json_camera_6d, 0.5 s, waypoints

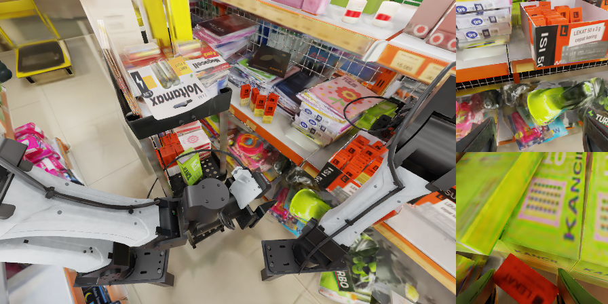R 537 -76 652, 36 -14 92, 81 54 -23, 43. L 88 98 458, 83 -19 52, 49 70 -52, 65. Camera 546, 3 -62 -78
{"right": {"position": [0.537, -0.076, 0.652], "rotation": [0.468, -0.827, -0.313, 0.807, 0.544, -0.230], "gripper": 0.043}, "left": {"position": [0.088, 0.098, 0.458], "rotation": [0.262, -0.687, -0.678, 0.487, 0.700, -0.522], "gripper": 0.065}}

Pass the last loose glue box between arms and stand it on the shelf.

{"right": {"position": [0.546, -0.078, 0.517], "rotation": [0.192, -0.740, -0.645, 0.972, 0.235, 0.020], "gripper": 0.037}, "left": {"position": [0.088, 0.098, 0.458], "rotation": [0.263, -0.687, -0.677, 0.486, 0.701, -0.522], "gripper": 0.066}}
